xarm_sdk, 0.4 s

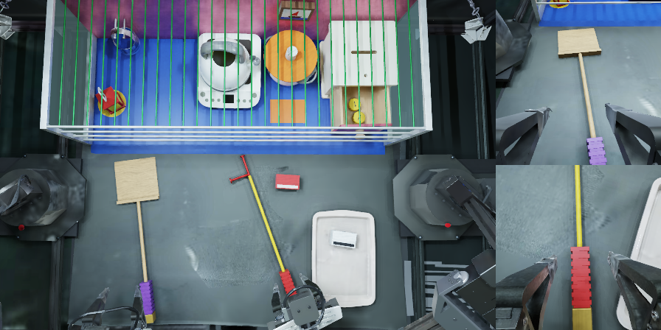R -196 -114 50, 62 22 -75, 33 -94 0, 53. L -197 241 112, 81 3 -58, 3 -100 -2, 53. Camera -1 -7 853, 9 -2 -100, 0 -100 2
right.set_servo_cartesian([-195.8, -114.2, 49.7, -179.9, -41.2, 19.4])
right.set_gripper_position(752)
left.set_servo_cartesian([-196.9, 241.5, 112.5, -177.9, -54.3, -0.2])
left.set_gripper_position(754)

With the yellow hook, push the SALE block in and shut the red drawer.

right.set_servo_cartesian([-194.9, -113.9, 46.3, -180.1, -41.7, 19.5])
right.set_gripper_position(761)
left.set_servo_cartesian([-196.9, 241.3, 112.2, -177.8, -54.3, -0.3])
left.set_gripper_position(765)
